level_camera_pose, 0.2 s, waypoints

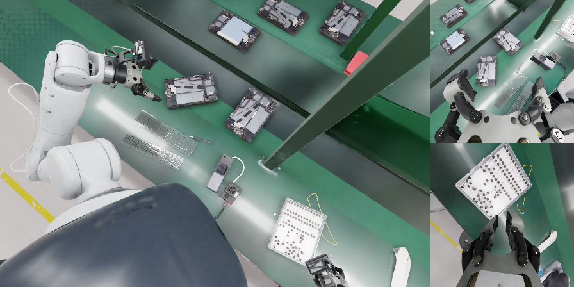R 361 877 -170, -2 83 55, 89 -24 40, 17. L -182 673 407, 79 59 15, 17 3 -99, 121. Camera 1029, 0 96 28, 100 0 0
R590719207498583555589476540017 L454668352579559515517503401121

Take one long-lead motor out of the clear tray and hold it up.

R590720207493587548581477554017
